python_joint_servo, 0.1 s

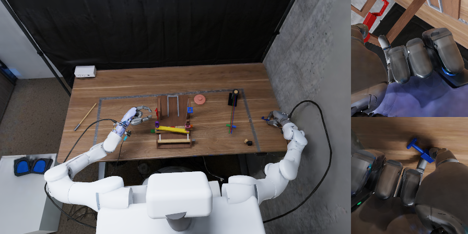R joints -38 -57 -12 -35 -27 28 12, 552 -642 10, 12 14 -98, -82 57 -2, 9, tips -55 -157 232, -54 -172 233, -27 -148 136, -6 -149 133, 15 -156 127. L joints 19 74 80 -100 -28 -37 24, 516 128 219, 7 -97 -24, 99 9 -5, 21, tips -52 157 227, -51 185 227, -23 156 128, -5 159 123, 14 165 116. Camera -113 17 1304, 48 -2 -87, -4 -100 0
right.servo_j([-0.671, -0.993, -0.211, -0.614, -0.464, 0.494, 0.208])
right.gripper.move(0.009)
right.move_thumb(-0.055, -0.157, 0.232)
right.move_index(-0.054, -0.172, 0.233)
right.move_middle(-0.027, -0.148, 0.136)
right.move_ring(-0.006, -0.149, 0.133)
right.move_little(0.015, -0.156, 0.127)
left.servo_j([0.340, 1.293, 1.399, -1.744, -0.489, -0.639, 0.410])
left.gripper.move(0.021)
left.move_thumb(-0.052, 0.157, 0.227)
left.move_index(-0.051, 0.185, 0.227)
left.move_middle(-0.023, 0.156, 0.128)
left.move_ring(-0.005, 0.159, 0.123)
left.move_little(0.014, 0.165, 0.116)

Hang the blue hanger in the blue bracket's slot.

right.servo_j([-0.748, -1.027, -0.161, -0.727, -0.416, 0.437, 0.253])
right.gripper.move(0.000)
right.move_middle(-0.027, -0.148, 0.137)
left.gripper.move(0.024)
left.move_index(-0.051, 0.184, 0.227)
left.move_ring(-0.004, 0.159, 0.124)
